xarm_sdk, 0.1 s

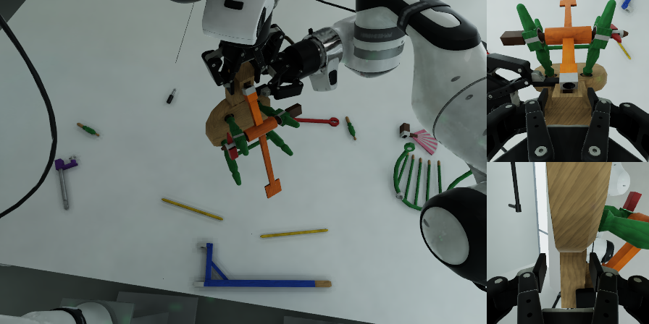R 525 50 343, -64 77 1, -77 -64 0, 49. L 496 55 378, 6 2 -100, -61 79 -2, 53. Camera 140 8 756, 45 5 -89, 14 -99 1
right.set_servo_cartesian([525.3, 49.7, 342.6, -13.6, 89.3, 116.1])
right.set_gripper_position(479)
left.set_servo_cartesian([496.3, 55.2, 378.2, -179.0, 3.3, -142.1])
left.set_gripper_position(518)

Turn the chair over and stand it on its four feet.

right.set_servo_cartesian([514.0, 56.0, 340.1, -8.9, 89.9, 120.7])
right.set_gripper_position(483)
left.set_servo_cartesian([496.4, 55.3, 378.1, -179.0, 3.3, -142.1])
left.set_gripper_position(129)
